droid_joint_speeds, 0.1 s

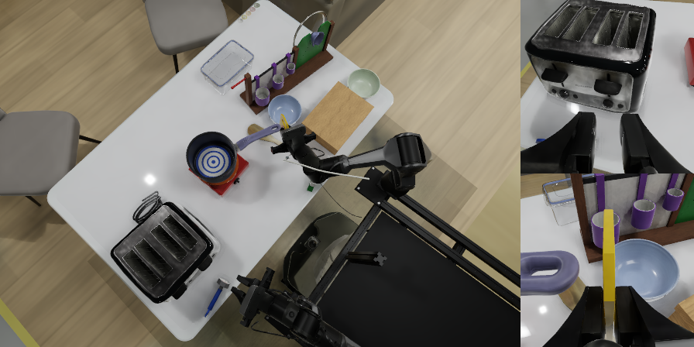R joints 44 103 -70 -72 57 116, 409 -142 164, 77 -41 -50, -47 -88 0, 5. L joints 8 36 -38 10 42 -11, 203 334 239, 82 22 -53, 21 -97 -9, 17. Camera 216 227 1154, 16 -19 -97, -77 -64 0

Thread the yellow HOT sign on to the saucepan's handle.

[-0.01, 0.00, 0.01, 0.00, 0.01, 0.00, 1.00, 0.00, 0.00, 0.00, 0.00, 0.00, 0.00, 0.81]
